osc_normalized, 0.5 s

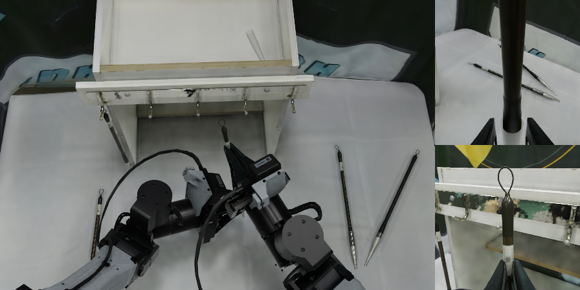R 378 -22 326, 86 50 10, 50 -87 1, 6. L 346 -39 161, 30 -93 -22, -89 -35 28, 25. Camera 79 3 1058, 39 0 -92, -1 -100 0

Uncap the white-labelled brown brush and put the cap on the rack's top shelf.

[0.000, 0.000, 0.003, 0.000, 0.000, 0.000, 1.00, -0.002, -0.008, -0.005, 0.003, 0.006, -0.008, 0.67]
